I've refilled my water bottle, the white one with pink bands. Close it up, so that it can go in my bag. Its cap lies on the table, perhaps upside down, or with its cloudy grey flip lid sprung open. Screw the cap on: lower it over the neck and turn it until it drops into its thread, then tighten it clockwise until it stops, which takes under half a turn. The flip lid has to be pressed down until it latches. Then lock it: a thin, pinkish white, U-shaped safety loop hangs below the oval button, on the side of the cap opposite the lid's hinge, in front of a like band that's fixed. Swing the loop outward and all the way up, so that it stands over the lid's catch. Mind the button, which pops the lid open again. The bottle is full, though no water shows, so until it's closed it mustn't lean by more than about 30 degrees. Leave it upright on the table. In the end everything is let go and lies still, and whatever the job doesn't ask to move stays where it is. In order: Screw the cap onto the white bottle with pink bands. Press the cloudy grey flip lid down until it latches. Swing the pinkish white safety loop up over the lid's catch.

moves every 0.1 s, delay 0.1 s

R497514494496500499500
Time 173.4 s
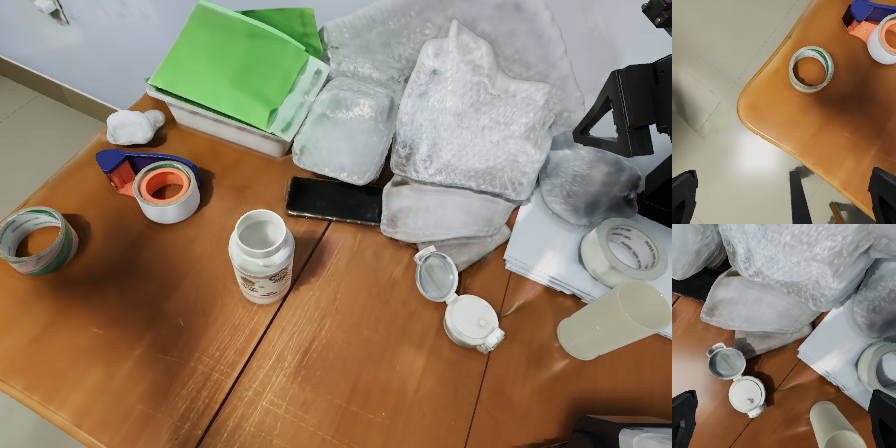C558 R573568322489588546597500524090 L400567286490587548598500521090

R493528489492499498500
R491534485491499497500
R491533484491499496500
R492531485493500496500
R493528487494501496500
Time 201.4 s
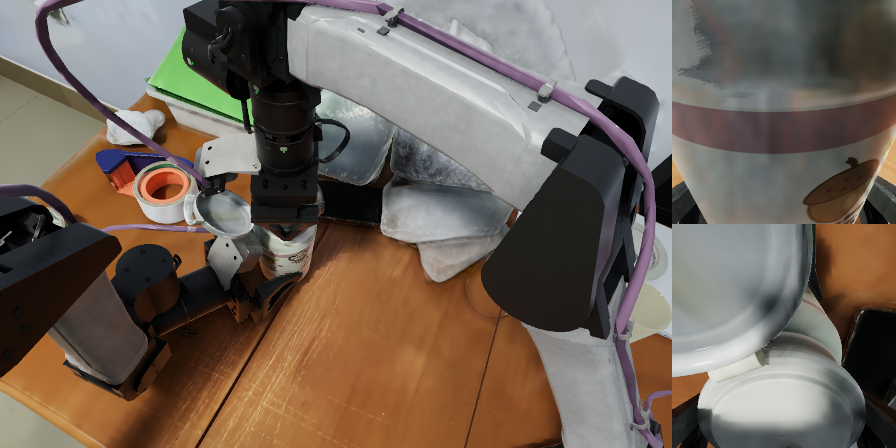C558 R494609321502600499510501599072 L493635321582513556557498418075

R497504502501565501490
R497502502501565501490
R498502503501565501490
R498504504501575501490
R498505503501570500490
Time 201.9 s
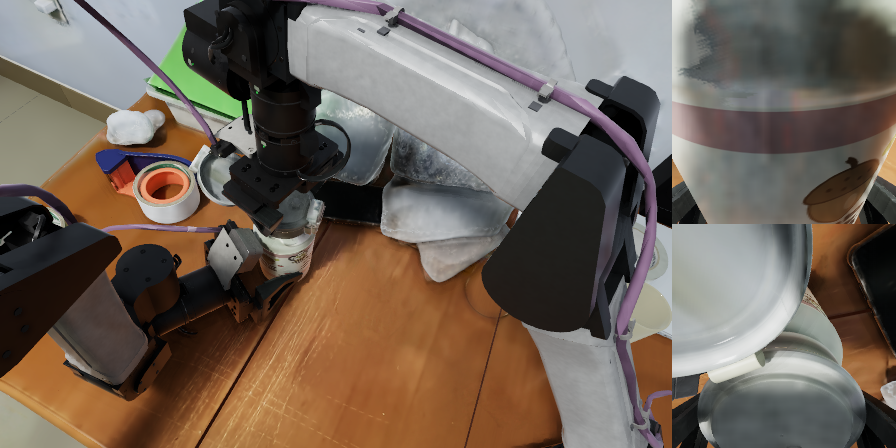C558 R494609320502600497574500567072 L493635321582513556557498418075

R498505503502567500490
R498507503502566500490
R498507504502565500490
R499504504502566500490
R500504505502567499490
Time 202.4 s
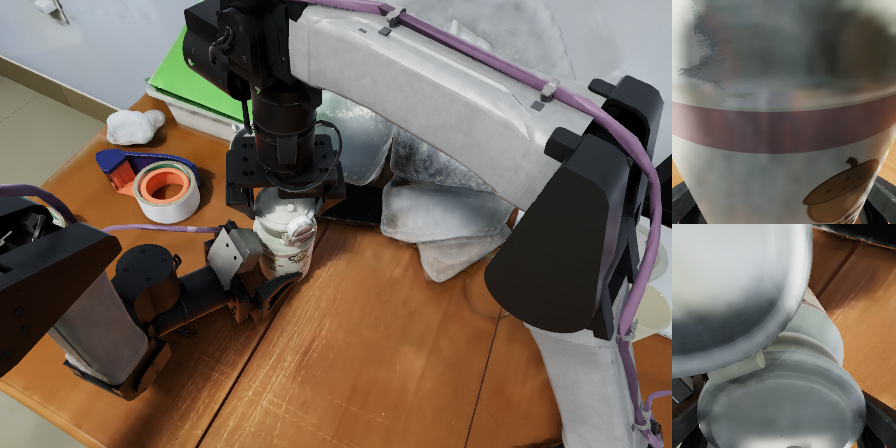C558 R493609320501600497600500501072 L493635321582513556557498418075

R500500500500500500490
R500500500500500500490 L498500504500496501490
R499500503 L496500507500494501490
R498500502 L496500505500496501490
R498500501501503501490 L496500504500496501490
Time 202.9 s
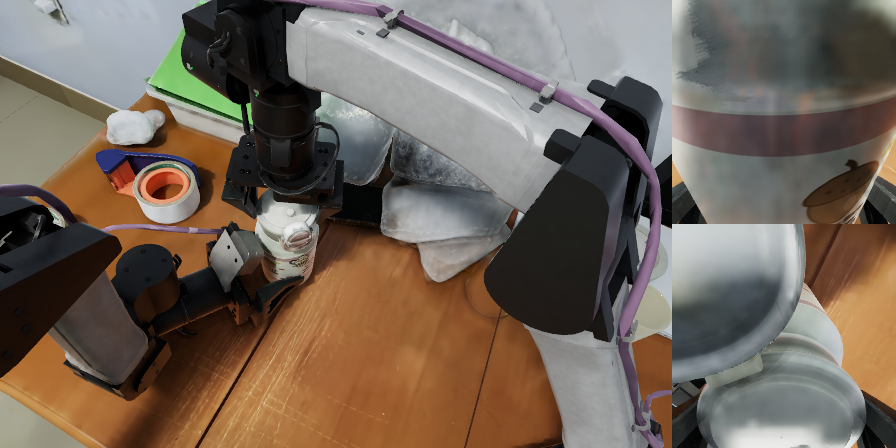C558 R494609319502600496600497496072 L494635320584513553554498416075

R498500501501505501490 L497500504500497501490
R498500501501507501490 L497500503
R498500502501510501490 L497500503
R498500502501512501490 L498500503
R500500500500500500490 L498500503
L498500503
L498500503
hold
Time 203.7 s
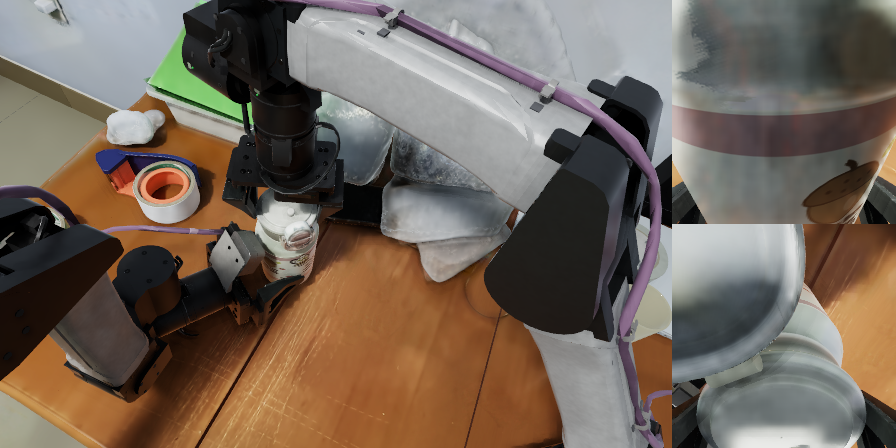C558 R494609319502600496600498498072 L494635320583513555556498417075

hold
hold
R500500500500502500519
R501500500500502500519
R501500500500502500517
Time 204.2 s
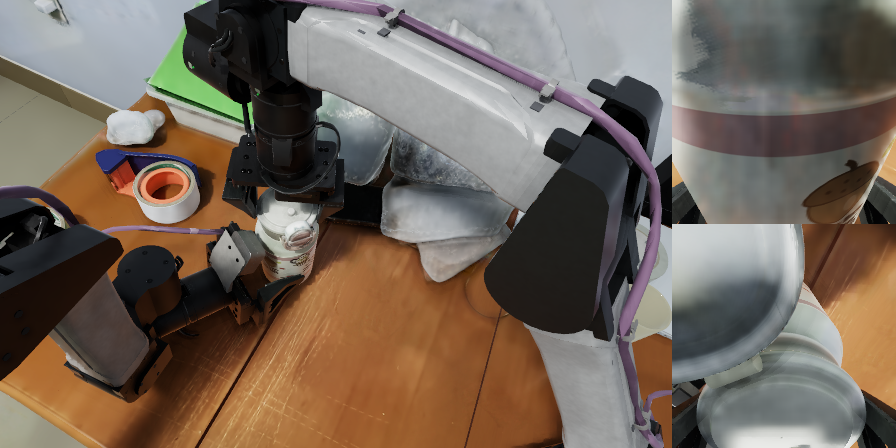C558 R494609319502600496600498497081 L494635320582513556556498417075

R500498500 L501500498
R500496500 L501500497
R500496500 L502500497
R501482502503494502500 L502500497
R502467503506489503500 L502500497
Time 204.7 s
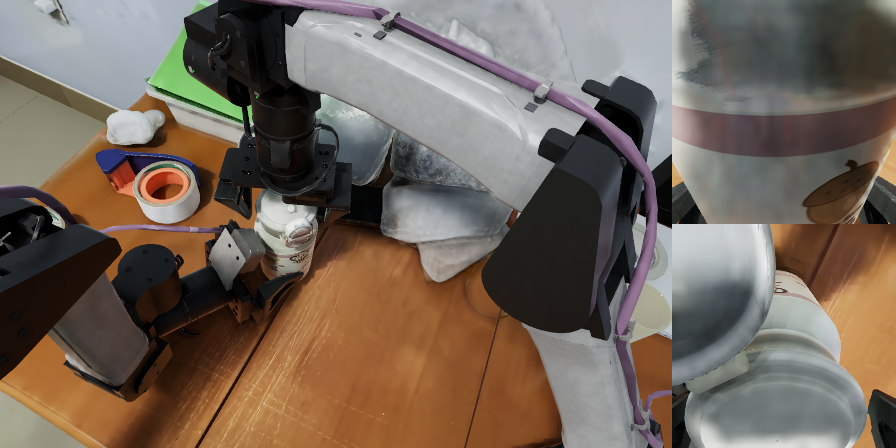C558 R494610319503600495600497495089 L493635321581514557558499418075

R504464505510483505500 L502500497
R506466507513478506500 L502500497
R509470508515476507500 L502500497
R506471511517474509500 L502500497
R503471514518473510500 L501500498
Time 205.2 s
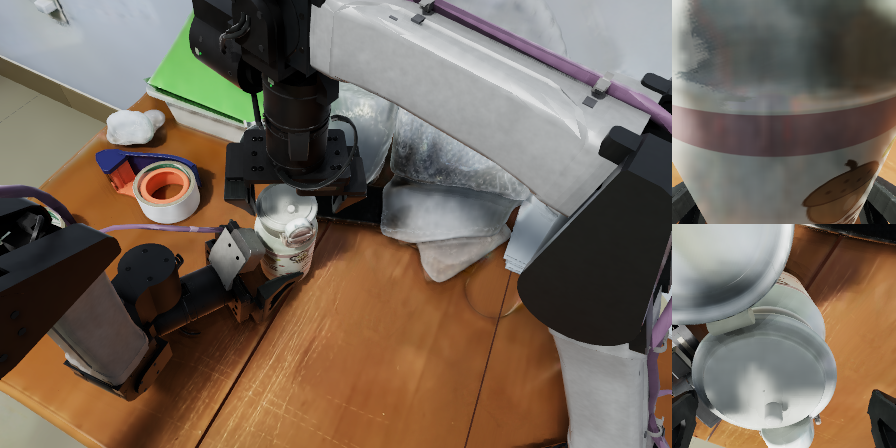C558 R497603318499600502599501517089 L493635321581514557557499418075

R501472517519473510500 L501500498
R500473519520474510500 L501500498
R500473518520474510500 L501500498
R499472518520473511500 L501500498
R499470518520473512500 L501500498
